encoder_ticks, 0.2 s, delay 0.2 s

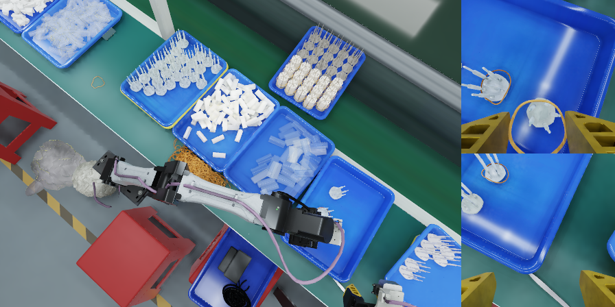R joints -8 39 39 -57 -23 -31, 189 -362 159, 55 31 -77, 49 -87 0, 62. L joints -69 144 139 -47 -2 -4, 239 -185 127, 27 -56 -78, -90 -44 1, 41. Camera 92 3 947, 21 16 -96, 62 -78 0
1954,2489,2491,1397,1785,1694,62,1268,3691,3632,1518,2021,2001,41

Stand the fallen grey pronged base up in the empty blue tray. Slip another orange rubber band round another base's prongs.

1954,2488,2491,1397,1785,1694,62,1261,3696,3628,1531,2005,1995,38
